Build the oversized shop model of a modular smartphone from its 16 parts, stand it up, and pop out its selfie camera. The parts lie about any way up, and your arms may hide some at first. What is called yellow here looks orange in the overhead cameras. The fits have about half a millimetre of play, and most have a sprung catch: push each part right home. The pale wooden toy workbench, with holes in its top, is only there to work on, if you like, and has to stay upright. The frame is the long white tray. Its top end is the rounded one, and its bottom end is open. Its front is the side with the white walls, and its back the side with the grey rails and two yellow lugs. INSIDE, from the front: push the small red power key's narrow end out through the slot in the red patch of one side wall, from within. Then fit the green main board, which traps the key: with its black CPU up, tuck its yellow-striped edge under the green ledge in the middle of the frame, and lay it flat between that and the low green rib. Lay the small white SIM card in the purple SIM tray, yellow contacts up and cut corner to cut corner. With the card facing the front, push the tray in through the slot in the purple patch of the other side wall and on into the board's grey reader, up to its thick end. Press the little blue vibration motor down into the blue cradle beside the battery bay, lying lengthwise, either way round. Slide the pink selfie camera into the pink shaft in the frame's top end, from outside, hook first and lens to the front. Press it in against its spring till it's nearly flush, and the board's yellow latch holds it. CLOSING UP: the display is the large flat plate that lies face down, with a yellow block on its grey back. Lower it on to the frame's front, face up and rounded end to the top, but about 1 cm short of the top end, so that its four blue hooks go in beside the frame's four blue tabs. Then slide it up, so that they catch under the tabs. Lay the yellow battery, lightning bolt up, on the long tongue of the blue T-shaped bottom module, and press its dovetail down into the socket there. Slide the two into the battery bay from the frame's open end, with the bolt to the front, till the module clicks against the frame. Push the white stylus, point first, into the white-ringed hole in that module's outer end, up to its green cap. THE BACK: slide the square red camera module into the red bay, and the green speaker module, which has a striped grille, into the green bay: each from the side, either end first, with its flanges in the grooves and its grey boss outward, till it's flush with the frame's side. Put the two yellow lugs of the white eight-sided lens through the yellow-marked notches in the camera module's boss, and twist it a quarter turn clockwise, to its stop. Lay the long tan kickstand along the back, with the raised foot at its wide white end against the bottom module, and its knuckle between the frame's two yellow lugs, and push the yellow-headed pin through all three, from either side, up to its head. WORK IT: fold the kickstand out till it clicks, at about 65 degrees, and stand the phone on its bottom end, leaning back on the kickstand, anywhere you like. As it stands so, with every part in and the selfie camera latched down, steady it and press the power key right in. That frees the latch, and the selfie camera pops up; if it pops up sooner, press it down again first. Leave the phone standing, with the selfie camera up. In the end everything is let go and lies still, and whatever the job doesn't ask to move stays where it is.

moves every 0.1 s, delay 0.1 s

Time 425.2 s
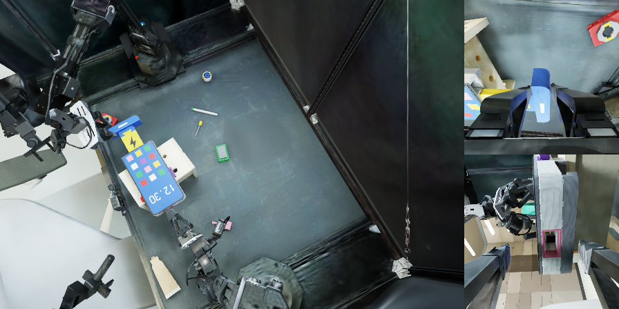C573 R452722278445500584499600499059 L406723338531594512551494414024

R502515506499501497500
R502512506500501497500
R501511507499501497500
R500511509499501496500
